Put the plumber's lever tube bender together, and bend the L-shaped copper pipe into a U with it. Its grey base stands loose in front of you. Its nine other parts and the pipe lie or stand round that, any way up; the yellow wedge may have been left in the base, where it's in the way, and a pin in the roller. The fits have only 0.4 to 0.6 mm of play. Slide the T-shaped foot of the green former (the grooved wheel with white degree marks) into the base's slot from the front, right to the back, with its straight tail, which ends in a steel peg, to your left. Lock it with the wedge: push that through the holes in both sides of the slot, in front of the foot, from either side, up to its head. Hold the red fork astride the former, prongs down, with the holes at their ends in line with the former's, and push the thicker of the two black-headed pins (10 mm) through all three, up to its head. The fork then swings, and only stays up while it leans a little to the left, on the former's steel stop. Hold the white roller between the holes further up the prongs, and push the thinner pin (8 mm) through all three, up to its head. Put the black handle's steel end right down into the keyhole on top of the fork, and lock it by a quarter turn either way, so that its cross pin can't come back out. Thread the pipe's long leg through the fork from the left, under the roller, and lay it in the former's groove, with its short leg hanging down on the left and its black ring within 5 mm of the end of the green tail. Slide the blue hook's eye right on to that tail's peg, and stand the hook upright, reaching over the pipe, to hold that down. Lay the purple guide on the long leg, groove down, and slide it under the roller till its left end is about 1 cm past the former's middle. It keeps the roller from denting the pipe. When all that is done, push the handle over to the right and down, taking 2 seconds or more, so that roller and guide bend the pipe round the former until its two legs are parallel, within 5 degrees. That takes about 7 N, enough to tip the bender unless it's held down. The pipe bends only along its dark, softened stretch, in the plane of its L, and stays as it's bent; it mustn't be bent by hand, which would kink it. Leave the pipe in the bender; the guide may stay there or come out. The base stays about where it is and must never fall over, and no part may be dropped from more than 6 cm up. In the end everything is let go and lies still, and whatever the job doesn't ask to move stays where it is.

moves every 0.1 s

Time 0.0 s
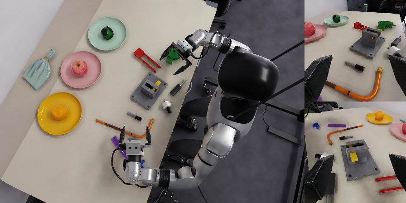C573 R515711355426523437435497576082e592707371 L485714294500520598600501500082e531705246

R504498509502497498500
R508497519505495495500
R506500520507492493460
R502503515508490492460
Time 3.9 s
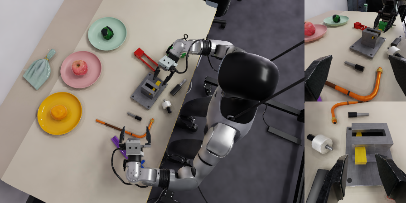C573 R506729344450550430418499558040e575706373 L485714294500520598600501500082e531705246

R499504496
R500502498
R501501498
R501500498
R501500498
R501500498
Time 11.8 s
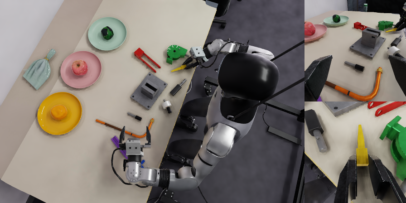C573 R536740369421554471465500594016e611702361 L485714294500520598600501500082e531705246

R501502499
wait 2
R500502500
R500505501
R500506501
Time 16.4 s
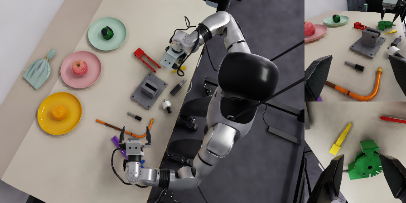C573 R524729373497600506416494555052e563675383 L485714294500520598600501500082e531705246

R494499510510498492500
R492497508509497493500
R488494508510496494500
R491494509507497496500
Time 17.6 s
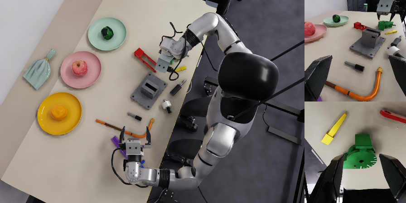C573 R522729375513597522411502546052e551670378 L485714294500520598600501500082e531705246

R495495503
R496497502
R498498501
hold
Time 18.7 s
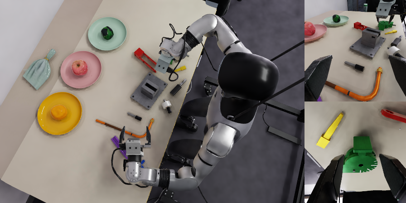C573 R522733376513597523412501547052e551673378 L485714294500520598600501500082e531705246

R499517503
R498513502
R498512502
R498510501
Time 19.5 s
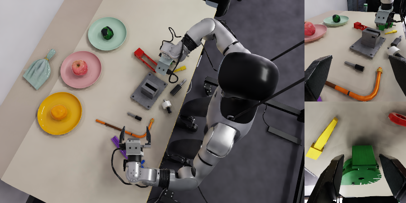C573 R522741378512597523412500547052e551678378 L485714294500520598600501500082e531705246

R499507500
R499504500
R499502500
R499502499
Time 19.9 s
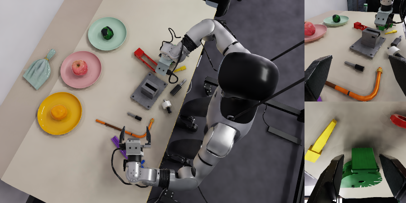C573 R522742378512597523412500547052e551679377 L485714294500520598600501500082e531705246

R499502499
hold
hold
hold
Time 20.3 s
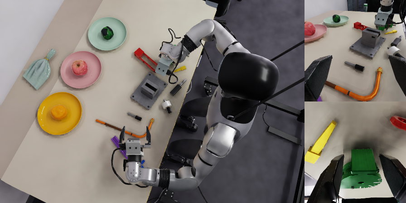C573 R522742378512597523411500546052e551679377 L485714294500520598600501500082e531705246

hold
R500500500500499500460
R500500500500499500460
R501500500500500499461
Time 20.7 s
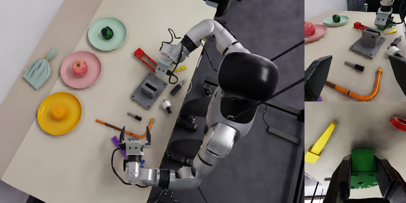C573 R521742378511597523411499546030e551679377 L485714294500520598600501500082e531705246

R501500500500500500471
R501500500500500500471
R501500500500500500471
R501490501
R500480501
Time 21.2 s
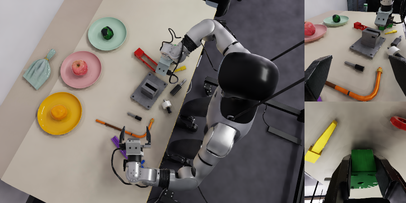C573 R522741378511597523411500545030e551678378 L485714294500520598600501500082e531705246

R500472500
R500471500
R502481500
R502491500
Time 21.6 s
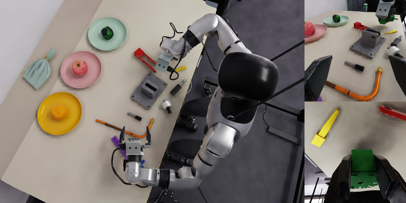C573 R521733378511597523411499545030e552673378 L485714294500520598600501500082e531705246

R501497500
R500498500
R500498501
R500497500
R499498500
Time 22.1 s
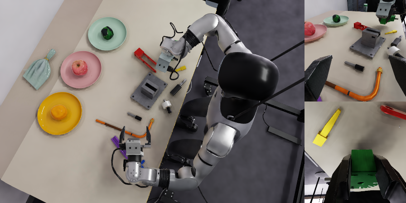C573 R522733378511597523411500545030e552673378 L485714294500520598600501500082e531705246

hold
hold
hold
R502496488496502499490
R504492476492505499490
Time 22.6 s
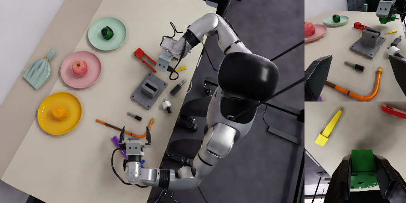C573 R522732377512597523411500547030e552672378 L485714294500520598600501500082e531705246

R506489464488507499490 L500495501499499504500
R505488458486507500490 L501491502499498507500e505492489
R505489461487507500490 L501489502499498508500e506490487
R505488461487507500490 L502484504499498511500
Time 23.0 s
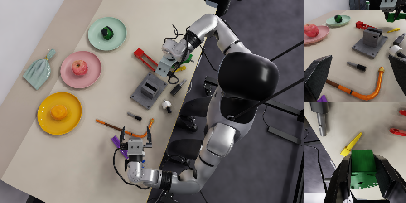C573 R524728364514599506417508555030e550672377 L485712294496522597600508502082e533703243

R506488459487508499490 L502481506499497513500
R507489460487507498490 L502480504498496514500
R506488460485509498490 L501476504498496517500
R506487458483510497490 L501474504497495519500
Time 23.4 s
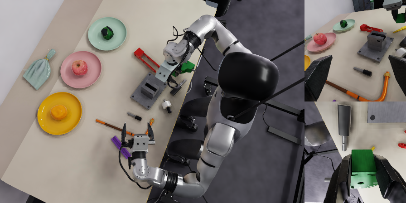C573 R524724352513599492422515561030e548671375 L486705296489523597597524506082e536702240

R508490465485508496490 L500480503497496515500
R504492472485508495490 L500485504497495515500
R497491479484509496490 L499488504497493517500
R492489480482511495490e500493499 L498503507498491520500
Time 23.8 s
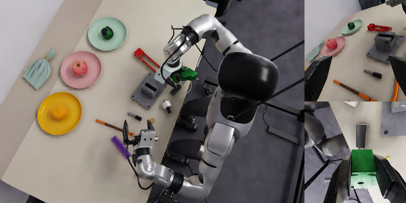C573 R525720343516595474430529565030e547668374 L486700298478523595590542511082e539702240

R490490482481511494490e501492499 L497518509499490521500
R490491485482512494490 L496532511500489520500
R491493487483511494490 L497537511499490519500
R494493488486508496490 L498532509499493514500
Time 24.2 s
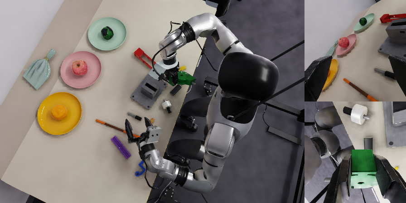C573 R521718340516588455441545567030e547667374 L485710301461515591576561523082e546710245

R492493487485508496490 L501534509499493514500
R491492483483509495490e497499498 L504537510500493516500
R492492485486507497490e497496497 L505529509499495512500
R489492479485508496490 L518518508500501513500
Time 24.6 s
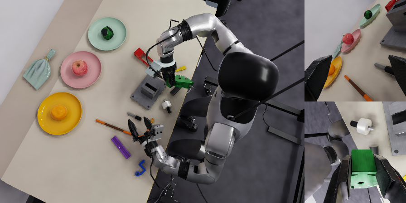C573 R518716336514580442450556566030e546667373 L485720304452507587563572529082e551715251

R486493473482509495490 L530510509502504515500
R480492469481510496490 L540504509504507515500
R480490468481510497490 L544496509504509515500
R482490471483508498490 L539493507504509513500
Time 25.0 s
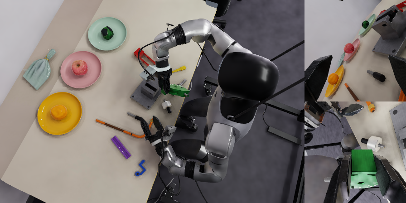C573 R513715327511569428460569560030e542670370 L497721306457496590552581528082e557716252

R483490473484507498490 L537491506504508512500
R484490476485506499490 L535492505504508511500
R486490478486506499490 L532493505504507509500
R489491481488505499490 L527494505503506508500
